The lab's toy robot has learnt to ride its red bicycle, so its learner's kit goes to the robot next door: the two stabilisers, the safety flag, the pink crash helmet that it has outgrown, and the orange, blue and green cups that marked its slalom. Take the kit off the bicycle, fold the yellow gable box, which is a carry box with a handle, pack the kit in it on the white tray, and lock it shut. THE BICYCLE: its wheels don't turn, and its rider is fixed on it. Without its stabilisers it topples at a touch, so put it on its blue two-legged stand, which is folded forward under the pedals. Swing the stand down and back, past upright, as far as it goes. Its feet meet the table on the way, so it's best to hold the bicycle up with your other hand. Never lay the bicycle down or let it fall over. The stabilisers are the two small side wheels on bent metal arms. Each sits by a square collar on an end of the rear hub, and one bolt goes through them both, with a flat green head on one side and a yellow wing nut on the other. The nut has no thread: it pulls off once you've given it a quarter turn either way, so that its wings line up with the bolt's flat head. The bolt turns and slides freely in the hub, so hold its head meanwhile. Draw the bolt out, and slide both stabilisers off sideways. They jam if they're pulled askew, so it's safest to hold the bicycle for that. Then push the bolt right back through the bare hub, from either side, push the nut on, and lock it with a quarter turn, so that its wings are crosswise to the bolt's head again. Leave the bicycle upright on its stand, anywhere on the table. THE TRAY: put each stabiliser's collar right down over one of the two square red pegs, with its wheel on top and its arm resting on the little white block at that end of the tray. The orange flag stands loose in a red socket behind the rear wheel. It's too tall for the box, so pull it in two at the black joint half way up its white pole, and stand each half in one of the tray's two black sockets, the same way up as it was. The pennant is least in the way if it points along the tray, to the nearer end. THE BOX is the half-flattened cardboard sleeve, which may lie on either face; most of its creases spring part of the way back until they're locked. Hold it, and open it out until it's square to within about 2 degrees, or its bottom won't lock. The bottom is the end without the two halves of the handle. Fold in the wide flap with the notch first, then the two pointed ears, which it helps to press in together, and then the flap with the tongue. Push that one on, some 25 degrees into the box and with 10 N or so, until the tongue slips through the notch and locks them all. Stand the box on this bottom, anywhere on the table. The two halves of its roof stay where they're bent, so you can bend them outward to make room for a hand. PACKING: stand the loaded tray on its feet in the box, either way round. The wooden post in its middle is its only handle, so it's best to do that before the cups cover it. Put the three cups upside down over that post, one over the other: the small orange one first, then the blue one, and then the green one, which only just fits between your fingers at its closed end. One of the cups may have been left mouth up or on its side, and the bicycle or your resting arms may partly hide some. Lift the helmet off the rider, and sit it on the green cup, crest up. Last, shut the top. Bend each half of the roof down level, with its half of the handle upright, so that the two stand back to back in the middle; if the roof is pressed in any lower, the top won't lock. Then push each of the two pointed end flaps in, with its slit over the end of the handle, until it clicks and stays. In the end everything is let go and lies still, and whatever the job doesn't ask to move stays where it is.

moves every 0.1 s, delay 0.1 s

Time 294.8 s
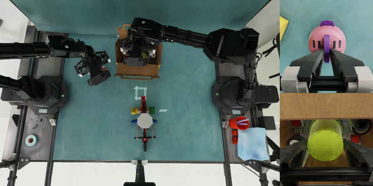C577 R497671334503600497400503508064 L446677318501600500413501451008

hold
hold
R500500500500500500514
hold
hold
hold
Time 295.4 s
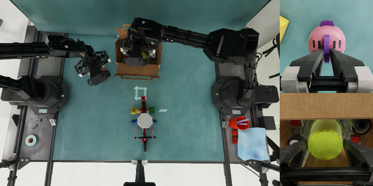C577 R497671334503600497400503508065 L447677318501600500413501451008

R500485500
R500470501
R498457500
R497444501 L507480500499503500492
R498434501 L513459500497507499492
